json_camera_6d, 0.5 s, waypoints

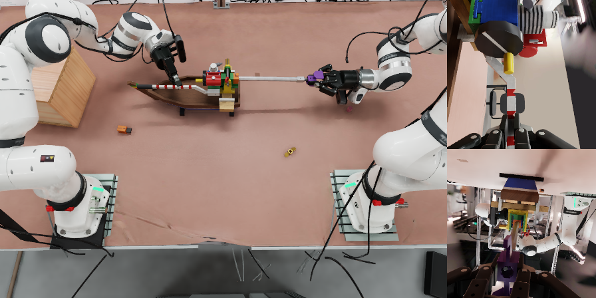R 339 -267 1045, -100 1 -5, 3 94 -34, 24. L -167 -241 1011, 48 81 -34, 0 -39 -92, 12. Camera 1027, 0 -37 -93
{"right": {"position": [0.339, -0.267, 1.045], "rotation": [-0.046, 0.338, 0.940, 0.027, 0.941, -0.337], "gripper": 0.024}, "left": {"position": [-0.167, -0.241, 1.011], "rotation": [0.875, -0.444, 0.193, 0.004, -0.392, -0.920], "gripper": 0.012}}

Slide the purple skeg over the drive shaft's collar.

{"right": {"position": [0.333, -0.269, 1.047], "rotation": [-0.040, 0.334, 0.942, 0.012, 0.943, -0.334], "gripper": 0.000}, "left": {"position": [-0.167, -0.241, 1.011], "rotation": [0.874, -0.445, 0.194, 0.007, -0.388, -0.921], "gripper": 0.000}}
